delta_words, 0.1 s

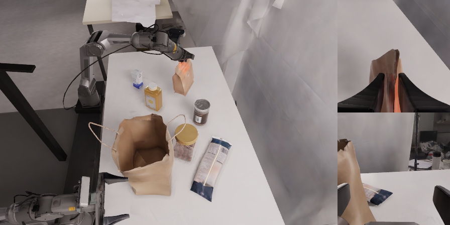R -138 684 230, 99 4 13, 13 9 -99, 100. L 66 650 862, 46 75 48, 84 -17 -52, 14. Camera 902, 0 77 63, 100 0 0

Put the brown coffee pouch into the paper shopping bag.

L right 3 up 5 cw 1 tipright 1 close 14
